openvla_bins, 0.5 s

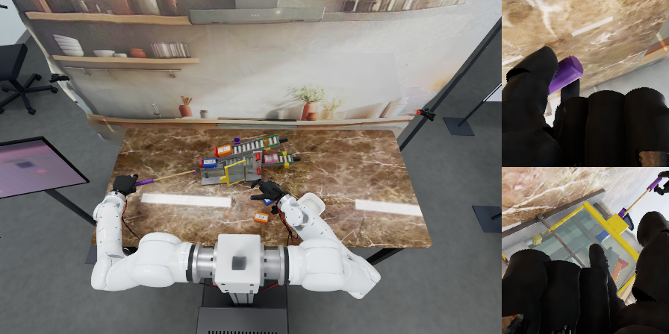R 13 120 1246, -99 10 11, 0 73 -68, 45, tips -3 -112 212, 8 -174 198, -24 -127 100, -12 -128 91, 9 -120 81. L -578 88 1348, 19 16 97, -23 -95 20, 18, tips -18 129 201, -11 150 191, -28 125 101, -16 123 93, 2 118 87. Camera 1264, 0 -53 -85

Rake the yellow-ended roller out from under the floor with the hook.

128 128 128 128 128 128 128 128 128 128 128 128 128 128 128 128 128 128 128 128 128 128 125 132 143 137 113 129 0 128 128 128 128 128 128 128 128 128 128 128 128 128 128 128
